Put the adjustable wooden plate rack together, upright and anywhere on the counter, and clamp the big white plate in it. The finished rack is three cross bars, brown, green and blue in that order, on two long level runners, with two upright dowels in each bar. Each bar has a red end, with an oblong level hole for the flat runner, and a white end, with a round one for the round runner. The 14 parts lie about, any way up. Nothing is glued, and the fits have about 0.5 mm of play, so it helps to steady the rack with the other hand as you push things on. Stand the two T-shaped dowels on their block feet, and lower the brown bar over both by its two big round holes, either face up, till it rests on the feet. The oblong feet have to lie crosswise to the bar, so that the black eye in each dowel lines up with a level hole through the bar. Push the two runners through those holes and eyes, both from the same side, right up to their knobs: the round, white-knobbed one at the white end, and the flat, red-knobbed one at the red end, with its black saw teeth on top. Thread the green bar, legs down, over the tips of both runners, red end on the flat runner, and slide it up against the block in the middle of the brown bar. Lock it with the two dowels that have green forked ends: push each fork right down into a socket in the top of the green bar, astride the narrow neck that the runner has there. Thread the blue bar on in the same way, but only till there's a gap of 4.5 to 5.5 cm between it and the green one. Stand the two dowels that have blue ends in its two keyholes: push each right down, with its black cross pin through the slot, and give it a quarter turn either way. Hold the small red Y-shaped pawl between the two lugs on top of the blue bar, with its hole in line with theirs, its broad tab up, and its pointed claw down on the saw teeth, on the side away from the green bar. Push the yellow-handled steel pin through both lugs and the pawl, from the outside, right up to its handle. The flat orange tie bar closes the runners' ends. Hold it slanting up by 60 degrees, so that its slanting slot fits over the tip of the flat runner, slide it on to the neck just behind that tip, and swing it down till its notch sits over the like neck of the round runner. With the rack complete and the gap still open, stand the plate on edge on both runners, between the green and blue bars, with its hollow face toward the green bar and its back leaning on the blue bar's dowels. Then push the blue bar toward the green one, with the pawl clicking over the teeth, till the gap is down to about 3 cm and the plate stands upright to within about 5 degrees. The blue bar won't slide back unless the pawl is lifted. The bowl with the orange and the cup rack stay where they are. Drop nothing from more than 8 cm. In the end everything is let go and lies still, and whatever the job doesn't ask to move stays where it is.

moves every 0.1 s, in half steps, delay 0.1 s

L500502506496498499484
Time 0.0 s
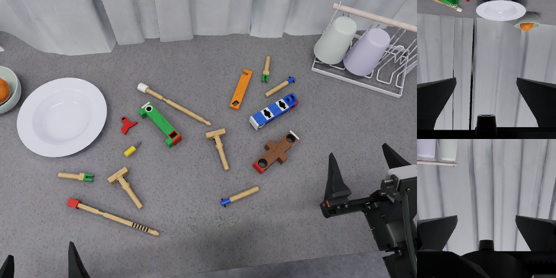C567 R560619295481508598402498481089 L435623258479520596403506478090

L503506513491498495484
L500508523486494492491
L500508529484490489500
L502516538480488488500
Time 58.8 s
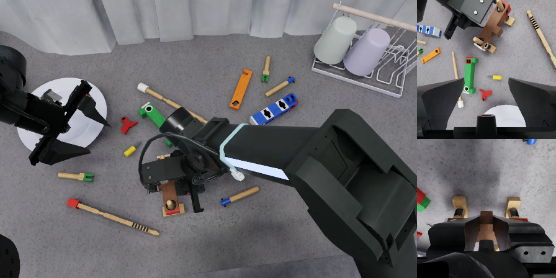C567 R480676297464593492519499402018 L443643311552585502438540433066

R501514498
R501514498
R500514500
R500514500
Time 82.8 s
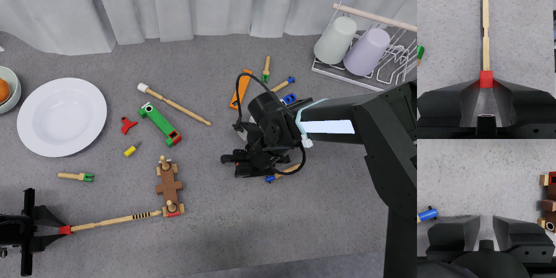C567 R516682300461591485408461499019 L416684270550586507517498401018

R469500500492544492500
R468500502491544493500
R469502500491544493500
R469500500491546493500
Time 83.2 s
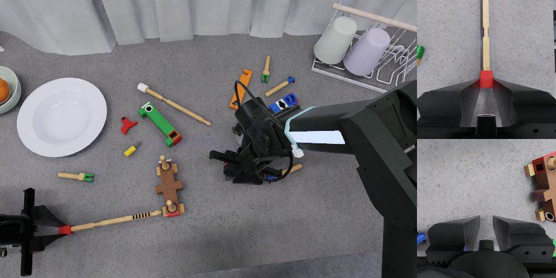C567 R510681297461591487410465526019 L416684270550586507517498401018

R468500497491546493500
R469498498491544493500
R469500498490544493500
R469498498490544493500
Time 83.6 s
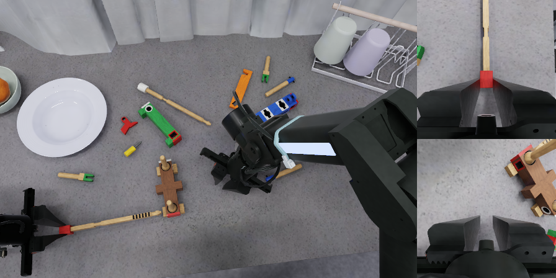C567 R504680293461591488419472552019 L416684270550586507517498401018

R470500496491546495500
R470498496491546495500
R470498496491546495500
R469498493491544495500
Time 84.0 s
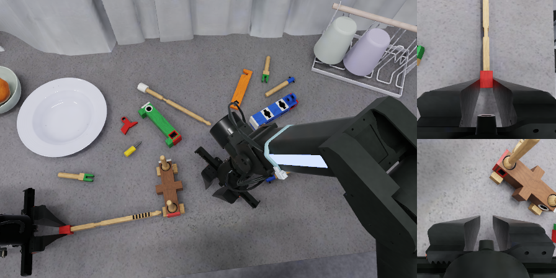C567 R499680289460591489435480573019 L416684270550586507517498401018

R471498494489544495500
R471498492488546497500
R471498492488546497500
R469498491488546497500
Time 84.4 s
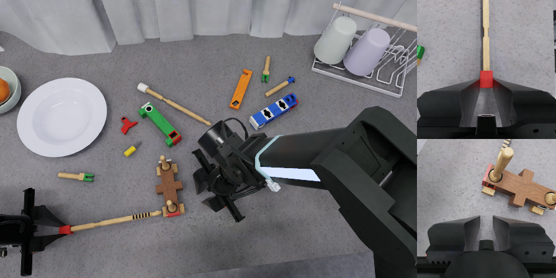C567 R493679285459591490456490589019 L416684270550586507517498401018

R471500492488542497500
R473502493490540497500
R483504502496526499500
R484508504501518498500
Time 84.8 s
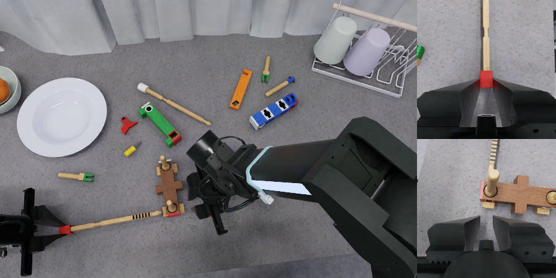C567 R488679281458590490475499597019 L416684270550586507517498401018

R484512506501514498500
R483516502501512498500
R488512505502508499500
R490512508504506499500
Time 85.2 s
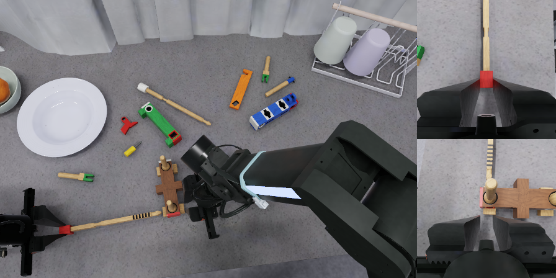C567 R485680280458590490481502598019 L416684270550586507517498401018

R489512509505504497500
R487514509505504497500
R490512508505502497500
R494510507
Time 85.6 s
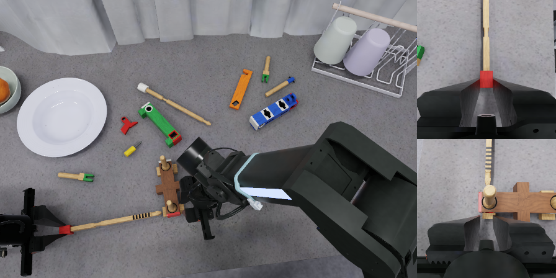C567 R484681280458590490481502598019 L416684270550586507517498401018

R493508509504502499500
R493508509504504499500
R496506507504504499500
R498506508507502498500
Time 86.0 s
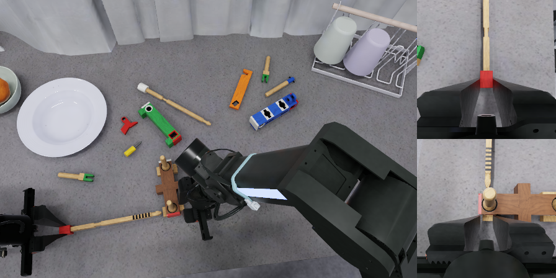C567 R483682280458590490482502598019 L416684270550586507517498401018

R498506508507502498500
R498504508
R500504508
R500504508
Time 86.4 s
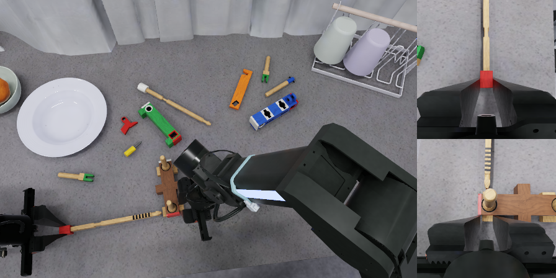C567 R483682280458590492482500598019 L416684270550586507517498401018

R500504506
R501502502
hold
hold
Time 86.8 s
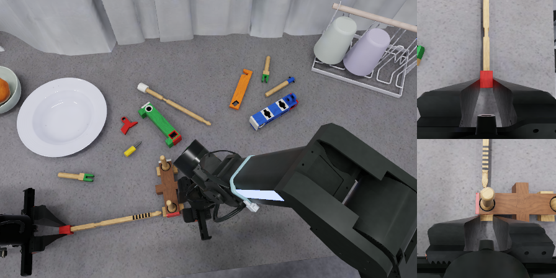C567 R483683281458591493483499598019 L416684270550586507517498401018

L504500501
L507498504
L511498505
L513500506
L507502504
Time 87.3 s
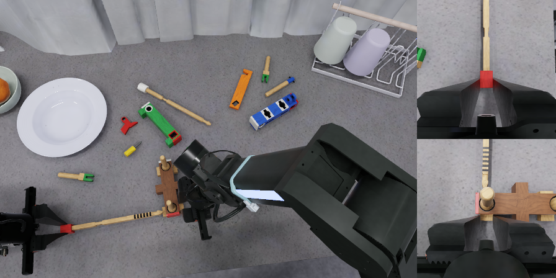C567 R483683281458591493483499598019 L417684271550586507516498401018

L504502501
hold
hold
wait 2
L506500502501500498490
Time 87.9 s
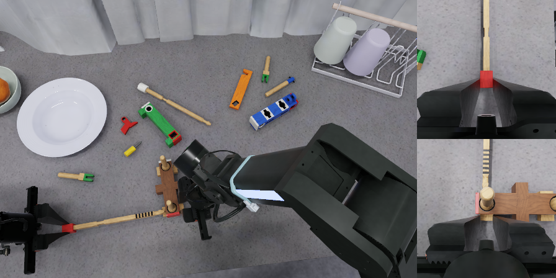C567 R483683281458591493483499598019 L418684271550586507517498401018

L509500505
L513500506
L513500504
L508500502
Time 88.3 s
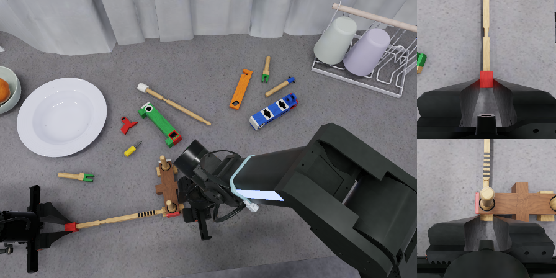C567 R483683281458591493483499598019 L420684272551586507516498401018

hold
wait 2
L504500501
L508500500
L513502499500498500490
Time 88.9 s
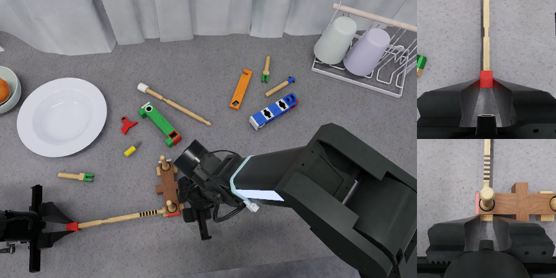C567 R483683281458591493483499598019 L421684272550586507517498401018

L515502500
L516502500
L516500500
L516500502
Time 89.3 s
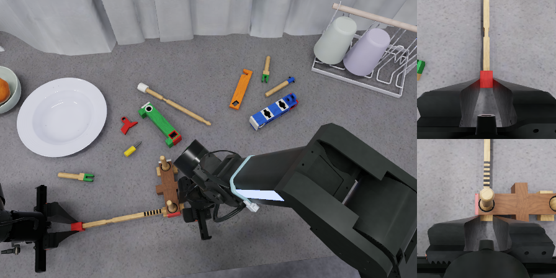C567 R483683281459591493483499598019 L423684272550586507518498402018

L516500502
L516500502
L514500502
L516500502
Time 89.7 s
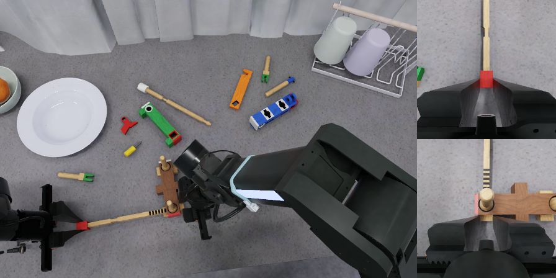C567 R483683281459591493483499598019 L426684273550586507518498402018

L516500502
L516500502
L516502502
L518502503
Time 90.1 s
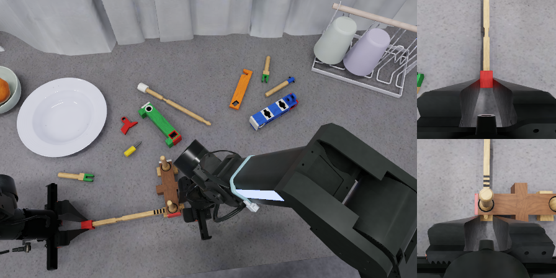C567 R483683281459591494483499598019 L429684273550586507518498402018

L516500502
L515500504
L514500502
L516500502501500498490
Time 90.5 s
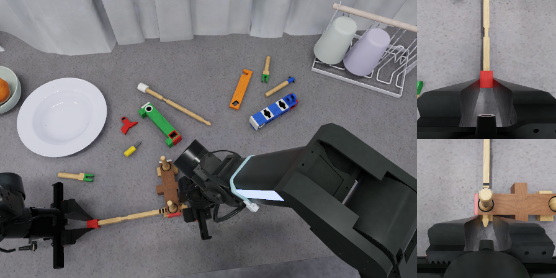C567 R483683281459591494483499598019 L432684274550586507517498402018

L516500502
L515500504
L517500505
L518500503
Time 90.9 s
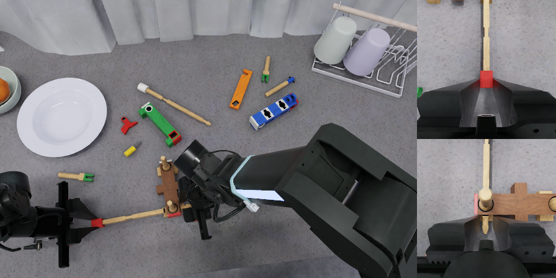C567 R483683281459591494483499599019 L434684274550586507517498402018

L518500503
L517500505
L515500504
L515500504
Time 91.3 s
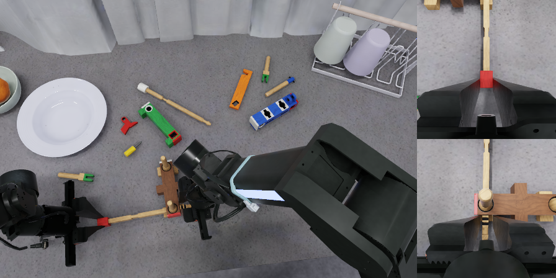C567 R483683281459591494483499598019 L437684275551586507517498402018

L515500504
L515500504
L515500504
L517500505
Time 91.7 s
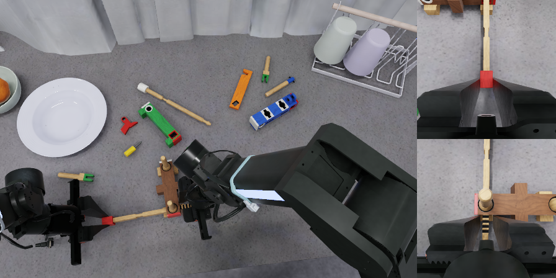C567 R483683281459591494483499598019 L440684276551586507517498402018

L515500504
L517500505
L517500505
L516500502
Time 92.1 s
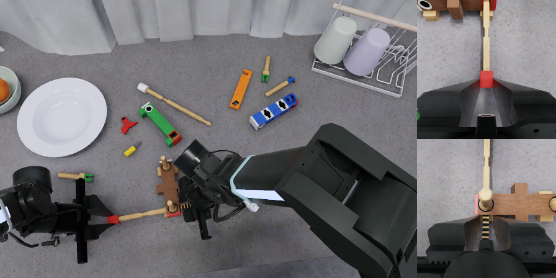C567 R483683281459591494483499599019 L443684276551586507517498402018

L516500502
L515500504
L515500504
L515500504
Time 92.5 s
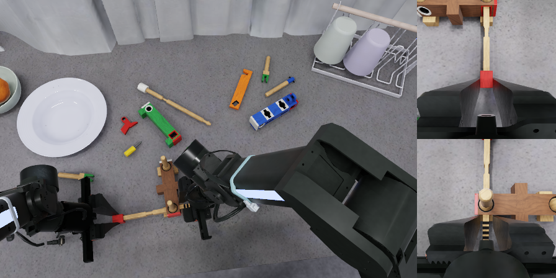C567 R483683281459591494483499599019 L446684277551586507517498402018

L517500505
L517500505
L517502505
L517502505
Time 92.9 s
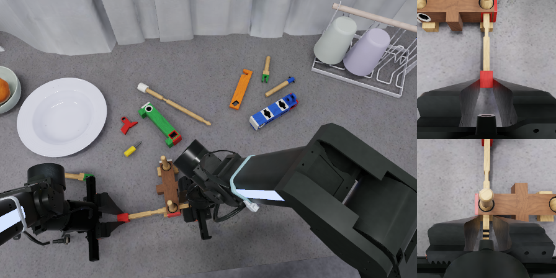C567 R483683281459591494483499599019 L448684277550586507517498402018

L517500505
L519500505
L519502505
L519502505
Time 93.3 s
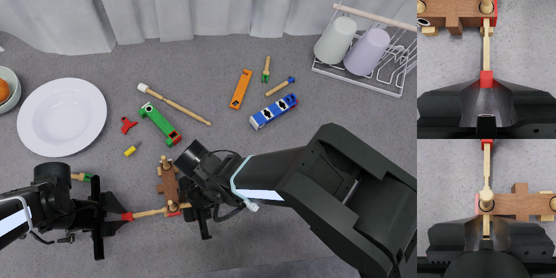C567 R483683281459591494483499599019 L451684278550586507517498402018

L517502505
L517502505
L521500506
L522502504
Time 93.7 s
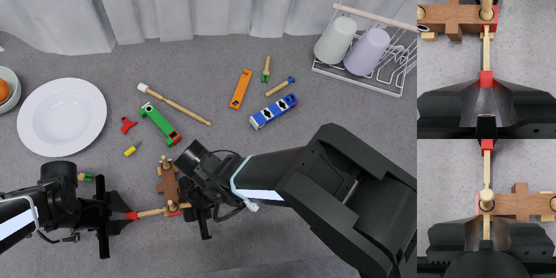C567 R483683281459591494483499599019 L453684278550586507518498402018

L522502504
L515500504
L515500504
L517502505
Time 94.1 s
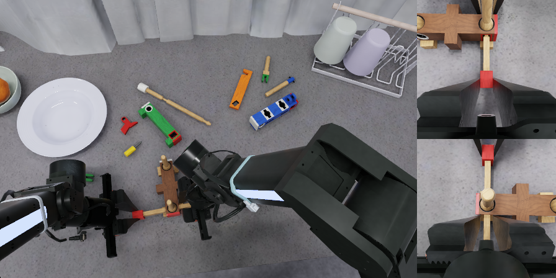C567 R483683281458591493483499598019 L457684279550586507518498402018

L515502504
L519502505
L524502504
R497500497 L500500500500500500490
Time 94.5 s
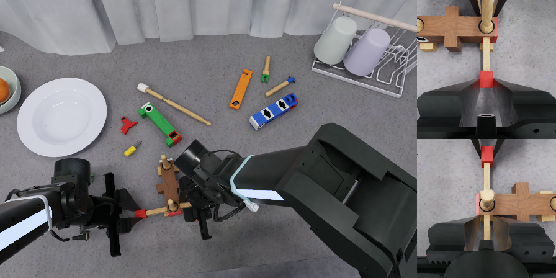C567 R483683282459591494483499599019 L458684279549587507519498402018

R494498498 L500500500
R496498499
hold
hold
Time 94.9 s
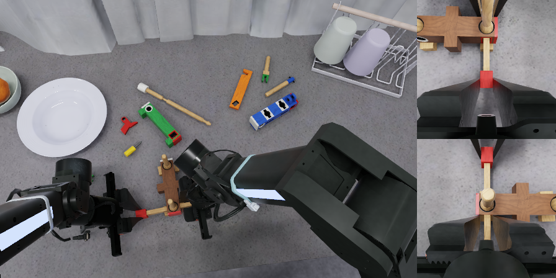C567 R483683281459591494483499599019 L458684279549587507519497402018

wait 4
L499500502502502501490
L498500501
hold
hold
